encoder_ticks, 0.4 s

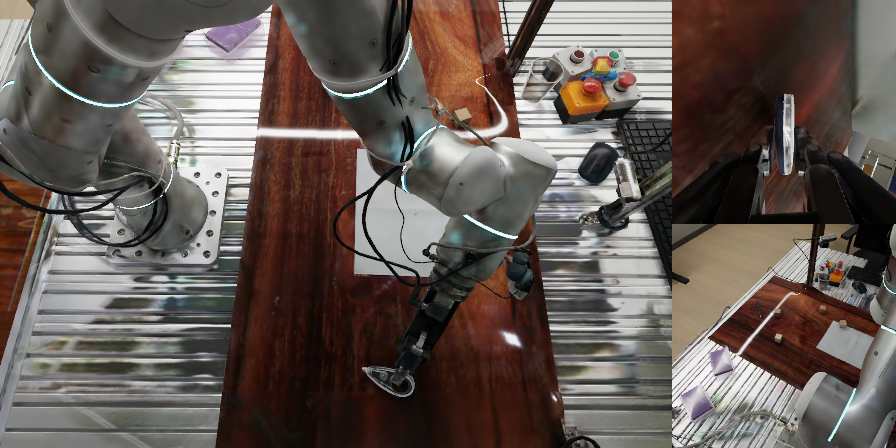R joints -3 -43 0 113 -50 27 64, 463 -317 32, -37 -67 -65, -30 -57 76, 15. Camera 358 -363 827, -1 39 -92, 100 1 -1
2010,1560,2043,3331,1476,2360,2777,15

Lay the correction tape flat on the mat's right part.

2012,1554,2041,3328,1473,2360,2785,35
